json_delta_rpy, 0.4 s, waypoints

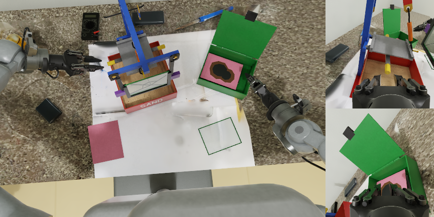R 453 -333 128, 82 25 -51, -28 -61 -74, 21. L 523 195 168, 11 -85 -51, -93 -27 25, 32. Camera 129 1 1044, 24 -2 -97, -7 -100 0

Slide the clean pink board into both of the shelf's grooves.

{"right": {"position": {"x": 0.0, "y": -0.1, "z": 0.0}, "rotation": {"roll": 0.0, "pitch": 0.0, "yaw": -0.1}, "grip": 0.24}, "left": {"position": {"x": -55.2, "y": -6.8, "z": -33.8}, "rotation": {"roll": 10.1, "pitch": 0.9, "yaw": 3.8}, "grip": 0.53}}
